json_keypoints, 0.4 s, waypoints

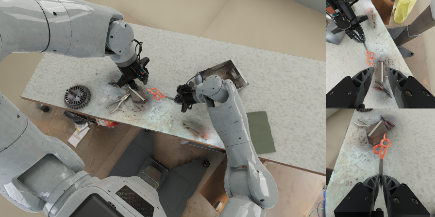R 428 109 46, -17 54 -82, 95 30 -1, 8. L 346 243 186, -3 -24 -97, -99 13 0, 29. Camera 181 9 757, 23 17 -96, 58 -82 -1
{"right": {"points": [448.7, 44.1, 144.3, 414.7, 105.0, 45.6, 441.0, 113.2, 45.5]}, "left": {"points": [350.0, 271.0, 302.2, 321.7, 245.9, 185.7, 370.5, 239.4, 185.6]}}

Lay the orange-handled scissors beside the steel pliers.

{"right": {"points": [450.7, 44.6, 206.4, 421.3, 107.5, 108.0, 440.5, 113.3, 108.1]}, "left": {"points": [349.9, 271.2, 301.8, 321.4, 246.3, 185.3, 370.6, 239.8, 185.2]}}
